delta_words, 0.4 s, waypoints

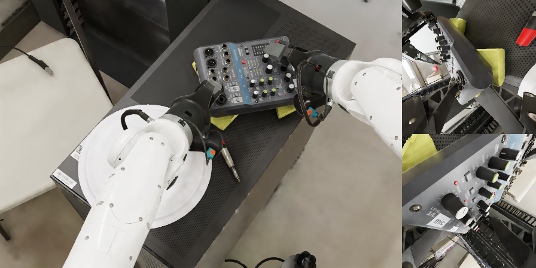R 163 834 569, -53 55 64, -70 -72 5, 79. L 17 840 488, 42 48 77, -44 85 -29, 44. Camera 902, 0 90 43, 100 0 0

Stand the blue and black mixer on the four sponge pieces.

R left 8 down 3 near 2 tipnear 1 ccw 2 tipleft 1 L right 5 up 2 cw 1 tipright 1 close 40
